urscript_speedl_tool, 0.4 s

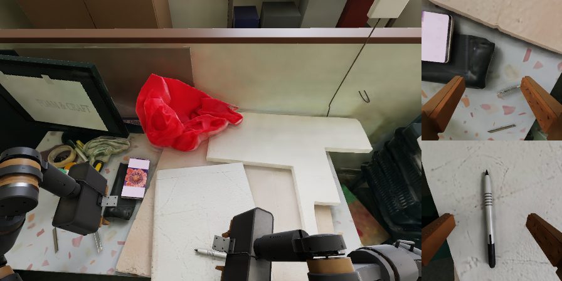R 16 543 83, -45 89 10, 23 0 97, 63. L -302 555 182, 8 100 2, 14 1 -99, 49. Base. Camera 646, -2 79 61, 100 3 0

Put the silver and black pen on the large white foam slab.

speedl(in_tool([0.000, 0.000, 0.000, 0.00, 0.00, 0.00]), a=5) # right
rq_move(55) # right
speedl(in_tool([0.000, 0.000, 0.000, 0.00, 0.00, 0.00]), a=5) # left
rq_move(85) # left
set_base([0.006, -0.007, 0.001])
